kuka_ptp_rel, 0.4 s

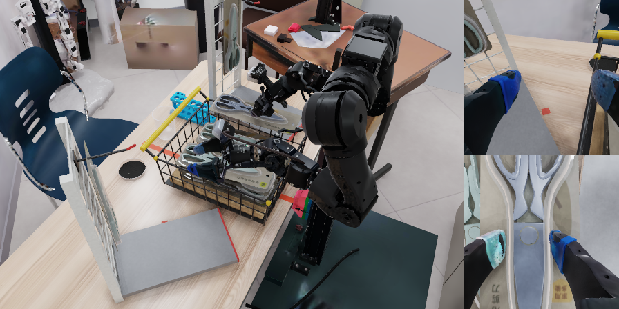R joints -7 18 -17 121 7 -22 -72, 276 -128 175, 60 2 -80, 1 -100 -1, 38. L joints 21 0 12 116 14 31 20, 302 180 238, 91 36 -21, 34 -93 -11, 62. Camera -96 742 965, 32 -62 -72, -89 -46 0

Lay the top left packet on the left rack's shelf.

R: PTP_REL {A1 -2.44, A2 3.32, A3 10.97, A4 -2.58, A5 7.46, A6 4.76, A7 3.31}
R: GRIP(14.1)
L: PTP_REL {A1 0.08, A2 0.16, A3 4.94, A4 1.00, A5 1.86, A6 0.63, A7 7.85}
L: GRIP(61.8)
